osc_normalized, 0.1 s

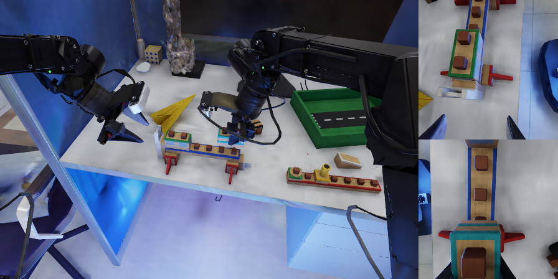R 390 -61 99, 3 26 -97, 99 -13 -1, 31. L 394 157 113, 3 -65 -76, -99 9 -12, 52. Camera -57 8 536, 71 -2 -71, 0 -100 3

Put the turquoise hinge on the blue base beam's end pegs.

[-0.005, 0.011, -0.015, 0.000, -0.004, -0.002, 1.00, 0.000, 0.000, 0.000, 0.000, 0.000, 0.000, -0.20]
